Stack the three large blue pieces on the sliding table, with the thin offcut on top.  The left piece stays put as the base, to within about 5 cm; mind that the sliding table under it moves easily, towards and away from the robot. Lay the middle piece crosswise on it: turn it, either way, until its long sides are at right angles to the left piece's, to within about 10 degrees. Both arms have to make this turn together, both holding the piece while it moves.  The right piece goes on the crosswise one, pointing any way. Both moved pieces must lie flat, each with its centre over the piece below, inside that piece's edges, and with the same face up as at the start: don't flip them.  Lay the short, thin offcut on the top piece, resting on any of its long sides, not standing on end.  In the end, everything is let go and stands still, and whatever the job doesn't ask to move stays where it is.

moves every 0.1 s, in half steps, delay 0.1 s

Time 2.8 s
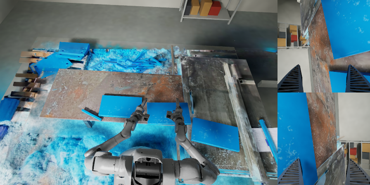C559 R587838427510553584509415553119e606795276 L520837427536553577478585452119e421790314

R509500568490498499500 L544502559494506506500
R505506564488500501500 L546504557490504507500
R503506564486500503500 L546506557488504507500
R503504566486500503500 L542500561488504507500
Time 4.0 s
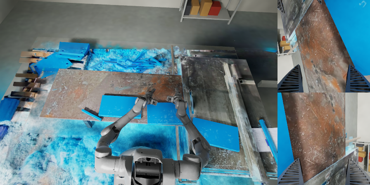C559 R590842453509572569510430571119e599789311 L537842452533571562465570438119e445776344

R497504518492500501500 L513500519494500504500
R497500516494500500500 L511500515
R497500514 L511498511496502500500
R497502510496498502500 L509500509
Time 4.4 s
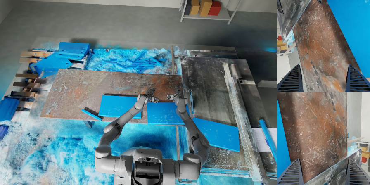C559 R591842457509575565511434574119e596787317 L539843455531575559463566435119e450772348

R495504508 L507498510498500502500
R499502510496500500500 L507500510496500502500
R497502508 L507500510
R496500506 L507498508
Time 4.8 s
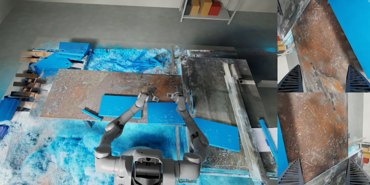C559 R591843458509576564511436576119e595785319 L540843457530576557463565434119e453769349

R496502502 L504498502
R496504500
R496502500
hold
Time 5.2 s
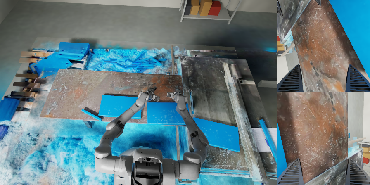C559 R591843459509577564511436576119e595785320 L540843457530576557462565434119e454769350

hold
hold
R498502500
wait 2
R498514498 L500512500
R498526498 L500526500
R496536496 L500534496
R496538496 L500534496
R498536496 L500534496
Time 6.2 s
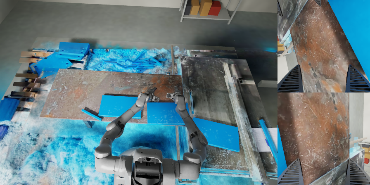C559 R590848459509576564511435576119e594786320 L540848458531576557462565434119e455769349

R498536494 L500536496
R495524488 L499524490
R495512482 L499510484
R496502472 L494502472
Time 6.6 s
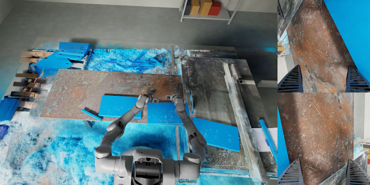C559 R589852458508577564511436576119e593788317 L541852456531576557462565434119e454772348

R499500462 L487502465
R499502452 L485506455
R496502444 L482506447
R496502440 L482506443
